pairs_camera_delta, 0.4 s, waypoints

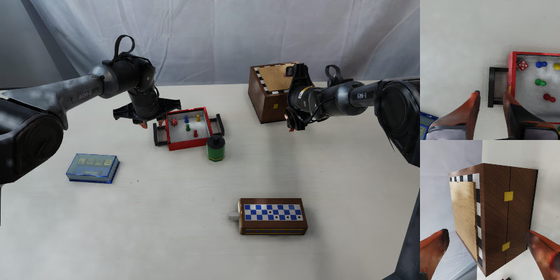R 220 -120 767, -7 -21 98, 8 97 21, 99. L -156 -49 755, -3 40 92, 98 -17 11, 29. Camera 592, -3 -68 -73

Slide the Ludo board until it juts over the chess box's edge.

R: position x=+1 y=-3 z=+20 rotation rx=-0.3 ry=-0.1 rz=+0.0 grip=+1 | L: position x=+0 y=+0 z=+0 rotation rx=+0.0 ry=+0.1 rz=-0.1 grip=+1
